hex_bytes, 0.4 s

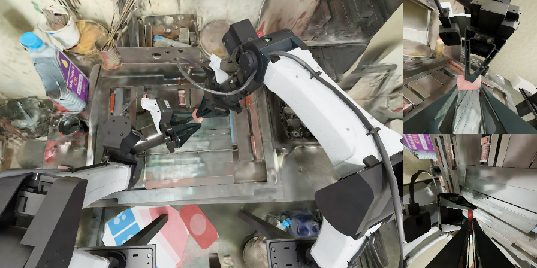R 6 472 183, -64 73 -22, 75 66 4, 8. L -15 491 168, 92 7 39, 39 -40 -83, 37. Camera 605, 1 97 26, 100 -1 0

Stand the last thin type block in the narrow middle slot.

80480C8007EC80A7FEFFF7F87FD8018017FE80072E
